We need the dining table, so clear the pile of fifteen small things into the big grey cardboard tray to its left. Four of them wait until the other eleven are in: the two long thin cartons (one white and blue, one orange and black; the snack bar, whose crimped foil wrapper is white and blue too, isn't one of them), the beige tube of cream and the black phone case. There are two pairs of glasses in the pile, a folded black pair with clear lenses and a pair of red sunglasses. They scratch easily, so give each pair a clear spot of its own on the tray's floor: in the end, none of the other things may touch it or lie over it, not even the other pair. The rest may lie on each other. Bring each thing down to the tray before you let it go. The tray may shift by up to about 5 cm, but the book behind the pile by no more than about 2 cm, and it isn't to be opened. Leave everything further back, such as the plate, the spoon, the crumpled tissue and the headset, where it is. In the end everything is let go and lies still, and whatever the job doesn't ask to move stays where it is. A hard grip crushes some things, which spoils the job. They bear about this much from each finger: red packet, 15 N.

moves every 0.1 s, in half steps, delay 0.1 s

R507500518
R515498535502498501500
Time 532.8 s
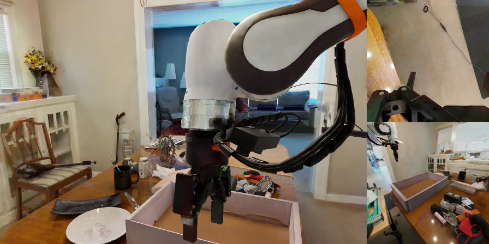C511 R512567338497597478444480419088e628467334

R527498562
R539496585504496500500
R547494593504494500500
R553492593505494498500
R556490592504494500500
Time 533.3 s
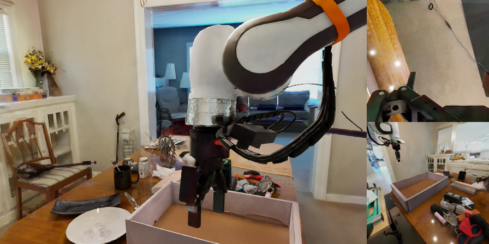C511 R515568349497598479444481419088e629467334

R556490592504492500500
R546490568504494500500
R546490568504494500500
R548492569504492500500
R553492582505492498500
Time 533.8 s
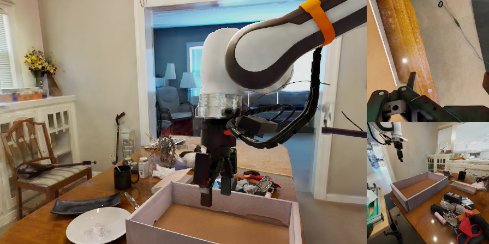C511 R521567364498598481446483418088e631468333

R547492567503494499500
R546492568503494499500
R547490571503494499500
R550488581505492498500
R542488564503494499500
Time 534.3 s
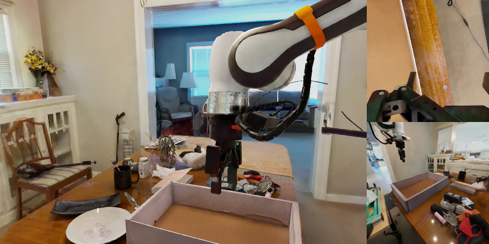C511 R528567378498599484447485416088e631468333

R542486569503494499500
R542484573503494499500
R545482585505492498500
R535484570503494499500
R536486573503494497500
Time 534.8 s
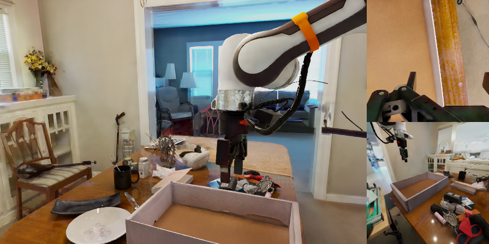C511 R535567391498599486449487415088e632468334

R536488577502492496500
R539488589502492496500
R531490573502494496500
R533490578502494496500
R535490581502494495500
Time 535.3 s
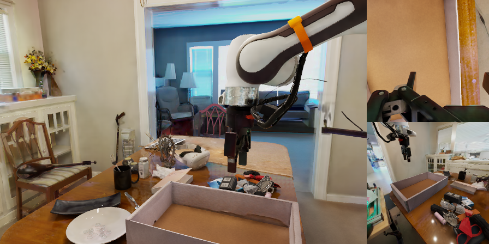C511 R541566405498599488450489414088e630467336

R539490591502492495500
R532490575502494496500
R533490578502494496500
R534490582502494496500
R538490593503492497500
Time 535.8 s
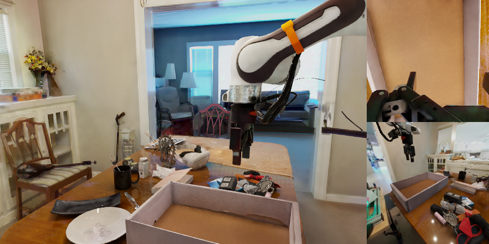C511 R546565417498599490452490413088e627466338

R532490577503494497500
R532492582503494497500
R532492586504494495500
R536492597504492495500
R530492581503494497500
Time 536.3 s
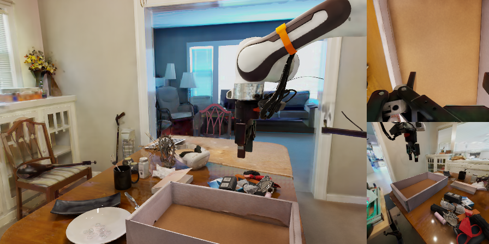C511 R552564430499600492453492412088e623466342

R530494585503494497500
R533492589503494497500
R537492599505492498500
R529492583505494498500
R529494587505494498500
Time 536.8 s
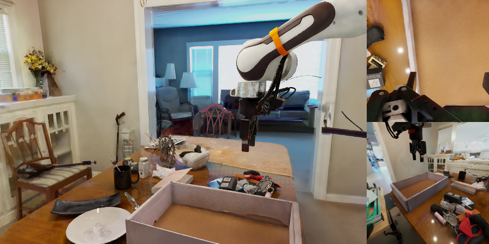C511 R558564444499600493455494411088e618465348

R528494591505494498500
R532492601505494498500
R526494586504494500500
R524494589504494500500
R525494592504494502500
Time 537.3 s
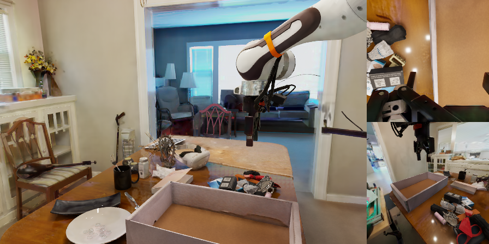C511 R565563457501600496457497410088e613466354

R526494599505494502500
R521494586504496502500
R519494581504496502500
R516494573
R515494566504496502500
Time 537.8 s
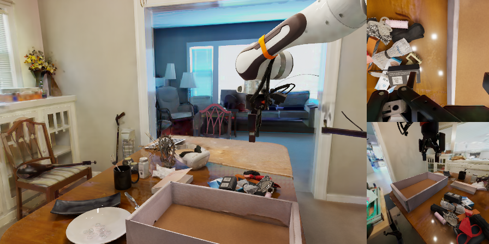C511 R570563470501600498458498409088e607467360

R514494558
R511494551
R509494545
R504492535
R504492530502496501500
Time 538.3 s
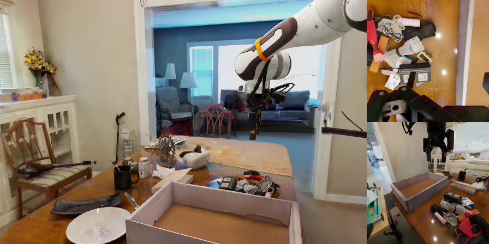C511 R572563478501600499459500409088e603468365

R506492527
R506492527
R507492529
R506492527
R504494521
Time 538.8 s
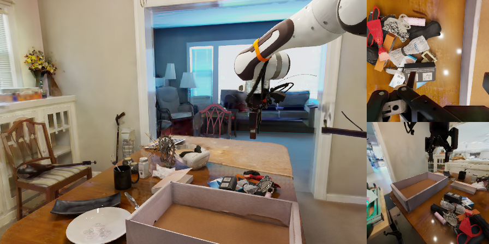C511 R573562481502600500459501409088e602469366

R502494516
R500494511
R500492509
R500492509
R501492507
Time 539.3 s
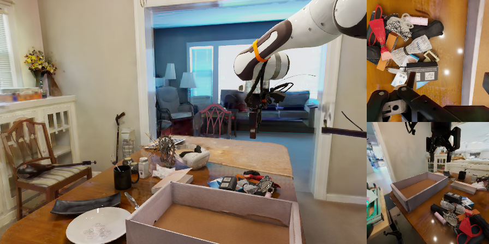C511 R574562482501600500460501408088e601470367

R501496503
hold
hold
hold
hold
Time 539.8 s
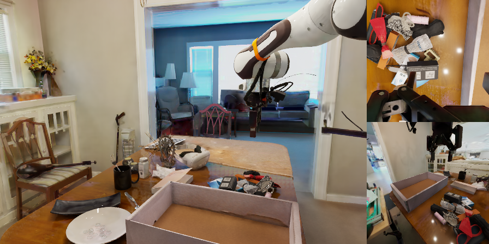C511 R574562483501600500460500408088e601470368

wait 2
R496504500502508501495
R492508503501514503495
R484518511503530503500
R479526517503542503500
R474534524505552502500
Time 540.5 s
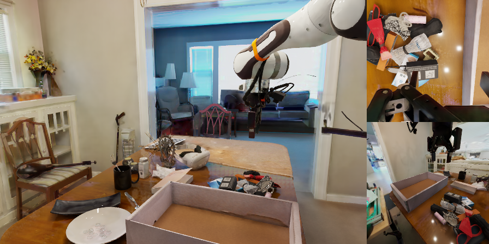C511 R573563483499600499454499411082e600470369

R471538531506558501500
R468540532508560501500
R464538532508560501500
R462538531508560501500
R462536531508562501500
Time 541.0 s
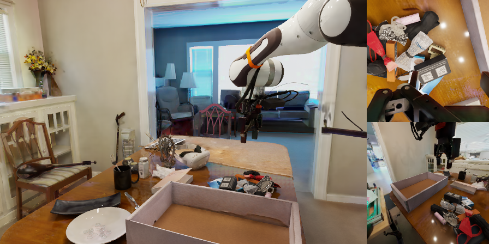C511 R569569486498600500428499431082e596472372

R464536532510562502500
R466536533511562500500
R467536531511562500500
R467536531509562500500
R468536532509560500500
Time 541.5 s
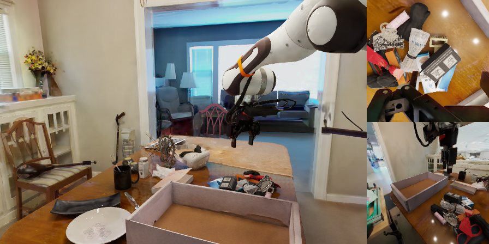C511 R563576490498600503408499461082e591475375

R468536532509560500500
R470536535511562500500
R470536535511562500500
R470534533510560498500
R472530529510554498500
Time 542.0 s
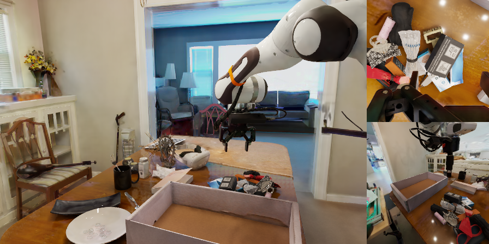C511 R558583494500600506400500500082e585479379

R477526527510544498500
R481522524510538498500
R484518521509534500500
R487514520507532499500
R487514519507530499500
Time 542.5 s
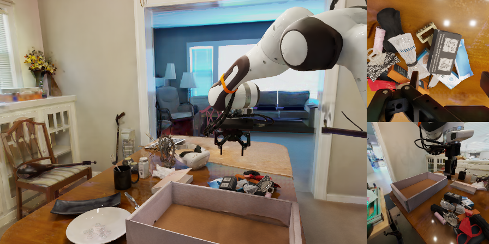C511 R554587496503600508402501521082e581482381

R487512519507526499500
R486514516507524499500
R490510513507518499500
R493506510507512499500
R494502508504508500500
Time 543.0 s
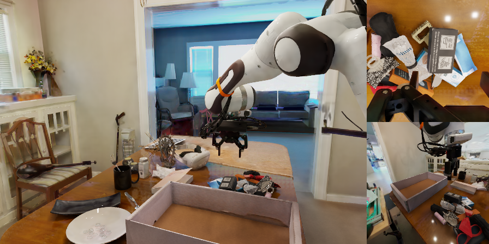C511 R553589498504600508405501533082e578484382

R497500507504506500500
R498500505504506500500
R498500504504506500500
R498502504504504500500
hold
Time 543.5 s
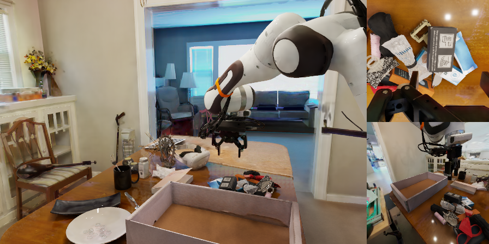C511 R552588499505599509406501535082e577484382

hold
R501504498
R503502497
R504500495
R504500495
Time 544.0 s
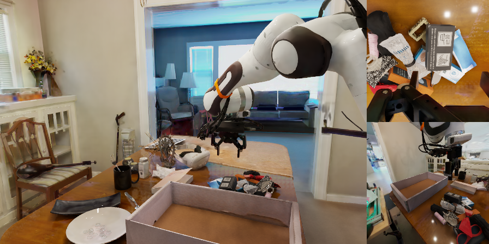C511 R552589500505599511407501536082e577485382

R502500495
R501498494
R500498496
R500496496
R500496496
R502496496
R502496496
R501496498
hold
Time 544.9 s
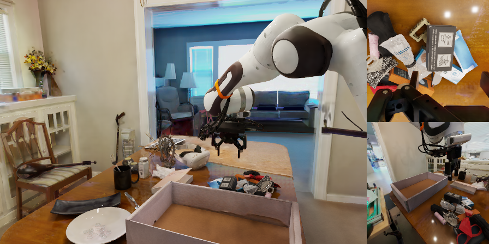C511 R552589499505599511407501536082e577484382

hold
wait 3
R499520502499500497500
R499538506497500497500
R498566510497502492500
R496592518496502489500
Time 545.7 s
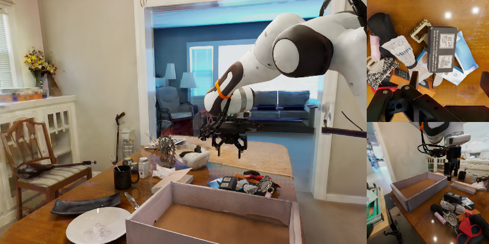C511 R553590498505599510407501536082e576485382

R496588524498504490500
R493596536498506490500
R491596546497506492500
R486588551497506492500
R487588549498506495500
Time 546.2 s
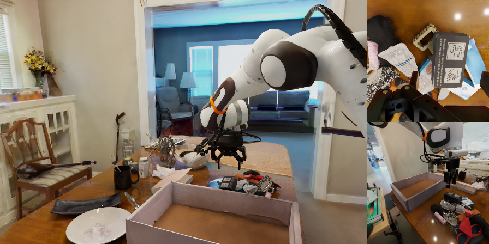C511 R553604499512599507407509536082e571491386

R488586543497506497500
R488568536498506499500
R490562533
R492554529
R491550526500506504500
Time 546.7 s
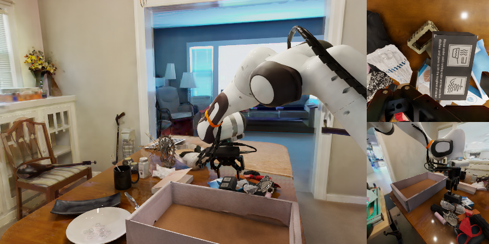C511 R554616502516599506408513536082e567499392

R490540524500504504500
R490538522
R491536520
R491538520
R491534520
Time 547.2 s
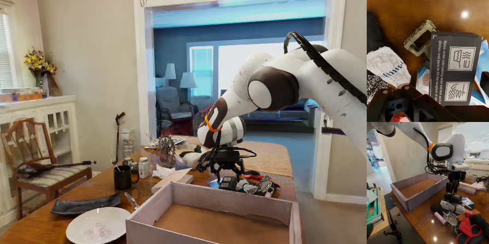C511 R554620503516598506408513537082e567502393

R494532515
R493530510
R495528507
R493526506
R495524507498504504500
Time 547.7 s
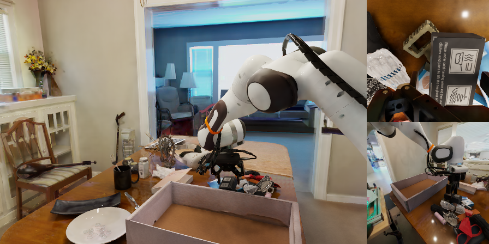C511 R554622503516598507408513537082e566503394

R495524507498504504500
R495522507498504504500
R495522507498504504500
R494522508498504504500
R494520508
R495514511
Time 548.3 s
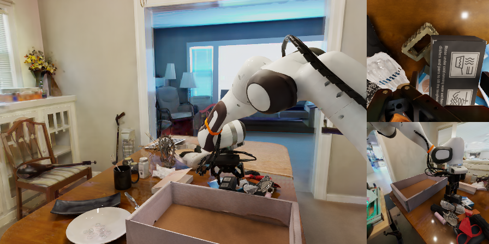C511 R554624502516599506408512538082e566503394

R495506511
R496500509
R496496505
R497496501
R499496497
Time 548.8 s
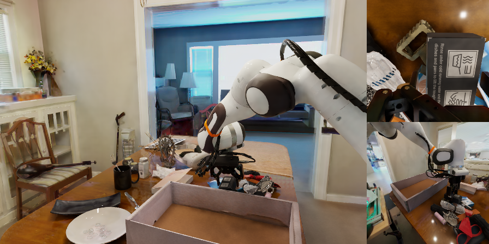C511 R554625504515599506408511538082e566505396

R500498496
R502500495
R502500495
R502500495
R502500495
R502500495
R502500495
R502500495
R502498496
hold
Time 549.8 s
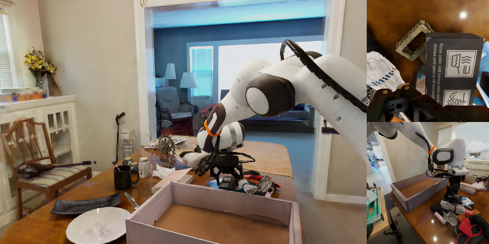C511 R554625504515599506408512538082e566505396

hold
R501498498500500500460
R501498498500500500460
R501498498500500500460
R501498498500500500460
